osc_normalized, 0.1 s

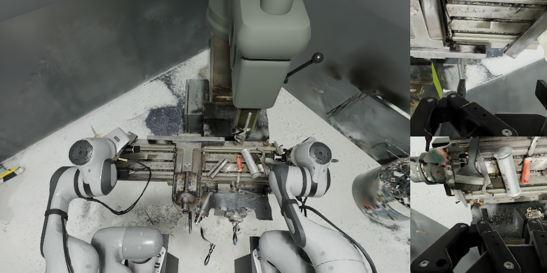R 357 -319 338, 37 0 -93, 7 100 2, 36. L 354 366 408, 49 0 -87, -2 100 -1, 87. Camera -86 24 1263, 51 1 -86, 3 -100 1

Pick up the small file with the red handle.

[0.012, 0.049, -0.065, 0.003, 0.031, -0.013, 0.16, 0.000, 0.000, 0.000, 0.000, 0.000, 0.000, -0.99]
